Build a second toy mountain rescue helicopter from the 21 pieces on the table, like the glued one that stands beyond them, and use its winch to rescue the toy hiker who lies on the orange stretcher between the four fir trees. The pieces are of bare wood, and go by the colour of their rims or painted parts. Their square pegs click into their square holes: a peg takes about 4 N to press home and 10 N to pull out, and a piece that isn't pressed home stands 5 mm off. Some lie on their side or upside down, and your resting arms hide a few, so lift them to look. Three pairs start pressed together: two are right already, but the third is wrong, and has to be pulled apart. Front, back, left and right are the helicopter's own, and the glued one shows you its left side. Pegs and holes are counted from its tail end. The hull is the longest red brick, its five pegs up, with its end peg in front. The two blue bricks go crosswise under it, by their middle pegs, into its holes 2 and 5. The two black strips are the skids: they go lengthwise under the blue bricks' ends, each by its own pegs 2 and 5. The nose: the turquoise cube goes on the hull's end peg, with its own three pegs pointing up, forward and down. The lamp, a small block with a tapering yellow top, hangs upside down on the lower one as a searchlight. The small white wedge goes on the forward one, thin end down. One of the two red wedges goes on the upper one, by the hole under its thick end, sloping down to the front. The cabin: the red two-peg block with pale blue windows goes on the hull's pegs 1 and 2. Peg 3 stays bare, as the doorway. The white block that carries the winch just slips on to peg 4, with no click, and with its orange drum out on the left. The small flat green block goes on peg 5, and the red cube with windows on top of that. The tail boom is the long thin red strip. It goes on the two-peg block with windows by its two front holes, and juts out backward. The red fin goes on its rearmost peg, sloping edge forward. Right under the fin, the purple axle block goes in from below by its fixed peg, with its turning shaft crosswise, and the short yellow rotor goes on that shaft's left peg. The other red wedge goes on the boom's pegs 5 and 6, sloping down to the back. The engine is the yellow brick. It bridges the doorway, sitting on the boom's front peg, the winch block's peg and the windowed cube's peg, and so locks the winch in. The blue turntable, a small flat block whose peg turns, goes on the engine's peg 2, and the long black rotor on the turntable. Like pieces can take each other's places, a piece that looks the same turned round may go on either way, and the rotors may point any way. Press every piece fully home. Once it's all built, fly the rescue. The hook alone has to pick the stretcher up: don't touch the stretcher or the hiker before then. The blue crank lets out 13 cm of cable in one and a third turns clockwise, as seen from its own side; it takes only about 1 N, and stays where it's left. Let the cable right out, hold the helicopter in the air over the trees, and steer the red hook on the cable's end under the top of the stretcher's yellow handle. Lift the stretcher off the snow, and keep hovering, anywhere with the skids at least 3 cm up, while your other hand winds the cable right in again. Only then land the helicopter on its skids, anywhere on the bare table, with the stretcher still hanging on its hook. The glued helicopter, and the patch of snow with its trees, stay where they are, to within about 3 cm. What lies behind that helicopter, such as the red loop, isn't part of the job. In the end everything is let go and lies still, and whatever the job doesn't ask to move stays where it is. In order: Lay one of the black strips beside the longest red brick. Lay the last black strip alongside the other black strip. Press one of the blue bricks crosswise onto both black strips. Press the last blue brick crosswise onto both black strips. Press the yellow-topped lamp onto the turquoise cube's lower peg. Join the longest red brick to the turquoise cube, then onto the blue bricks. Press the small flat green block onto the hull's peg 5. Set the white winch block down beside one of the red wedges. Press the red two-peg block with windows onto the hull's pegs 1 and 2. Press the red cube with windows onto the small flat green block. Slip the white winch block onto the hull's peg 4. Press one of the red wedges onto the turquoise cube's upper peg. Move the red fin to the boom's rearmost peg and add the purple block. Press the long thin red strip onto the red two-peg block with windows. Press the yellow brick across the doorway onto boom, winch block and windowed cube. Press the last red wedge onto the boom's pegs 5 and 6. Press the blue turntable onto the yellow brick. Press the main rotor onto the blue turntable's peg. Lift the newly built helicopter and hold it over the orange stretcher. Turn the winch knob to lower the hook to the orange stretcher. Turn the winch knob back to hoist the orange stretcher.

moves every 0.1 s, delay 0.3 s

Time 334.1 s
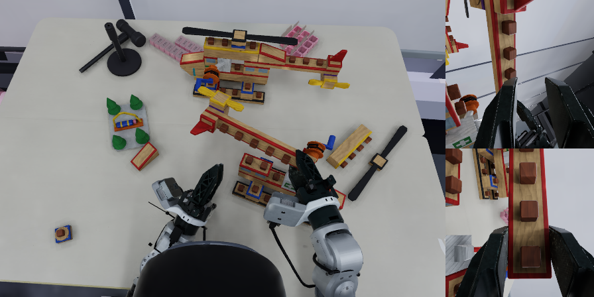C565 R535628306474522594514405527031e549650229 L502630302548450572472414458024e459652228

R491503502483496510490
R492506502481497510490e519487528
R492508502479498510490e541475526
R490511500477498510490
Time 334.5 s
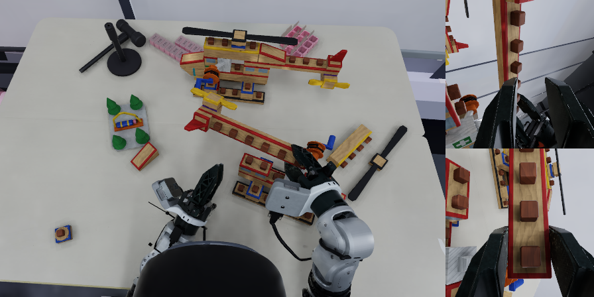C565 R533627307467537587522413545031e549650243 L502630302548450572472414458024e459652228

R486512499476497513490
R488512500476498513490
R491511501477499512490
R492509501477499511490
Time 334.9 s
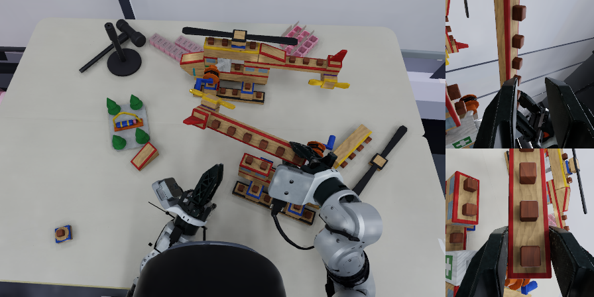C565 R531627307462550578529426561031e560642253 L502630302548450572472414458024e459652228

R492508501477499511490
R493507501477499511490
R493507501477499511490
R494506501477499510490
